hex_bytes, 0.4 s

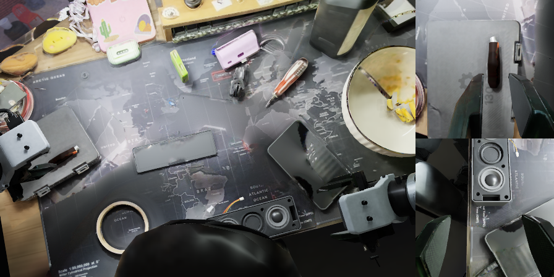R 188 629 6, -63 76 -16, -24 0 97, 63. L -264 660 90, 40 88 25, 53 0 -85, 23. Camera 727, 0 98 19, 100 0 0

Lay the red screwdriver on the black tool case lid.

80080080080080080039D8807FF714800800800B4E
